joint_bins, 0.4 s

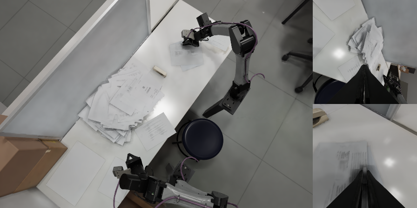R joints -27 125 74 -18 -39 -60, 447 -417 30, 54 44 -72, 65 -76 2, 8. L joints 22 55 46 -39 28 -44, 277 336 223, 72 -22 -66, 51 -48 72, 0. Camera 204 217 1166, 13 -17 -98, -80 -60 0

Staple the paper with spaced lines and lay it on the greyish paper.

128 129 129 129 128 128 0 144 130 130 122 135 137 0
